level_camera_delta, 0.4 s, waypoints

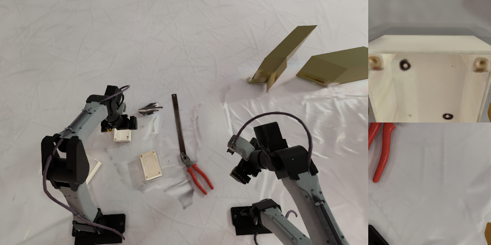R 200 704 155, -27 94 19, 57 0 82, 93. L -288 853 336, 0 100 1, 100 0 9, 93. Camera 886, 0 92 39, 100 0 0

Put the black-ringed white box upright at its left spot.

R500500500500500500501 L500508493498500500501
